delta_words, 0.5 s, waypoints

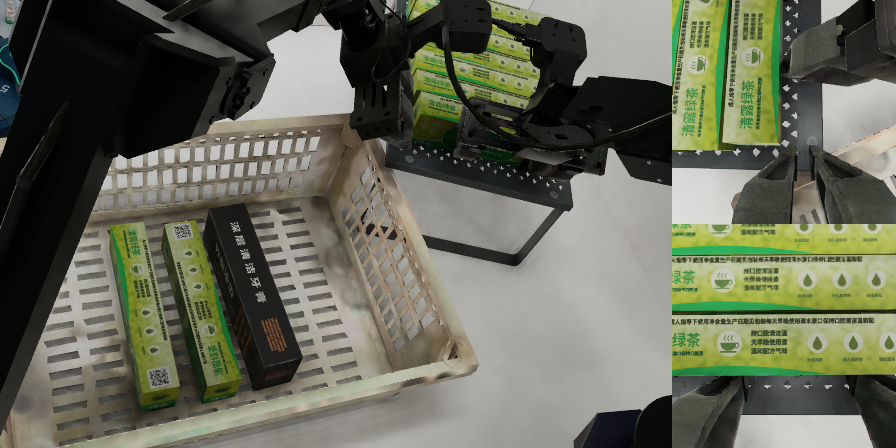R 329 562 542, 5 87 50, 100 -1 -8, 69. L 219 552 541, 57 82 -2, -6 1 -100, 8. Camera 713, 21 78 58, 97 -26 0

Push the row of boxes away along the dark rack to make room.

R up 6 away 14 tipaway 2 L down 28 near 2 tipnear 2 close 1
